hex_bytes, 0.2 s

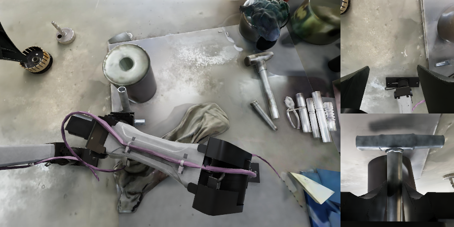R -181 520 122, -12 93 34, -99 -13 1, 26. L -459 326 241, 3 90 44, 100 0 -6, 87. Camera 630, -3 97 23, 100 3 0

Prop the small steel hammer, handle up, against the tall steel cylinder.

8007F78058087FB7FEFFF800800800800800800000
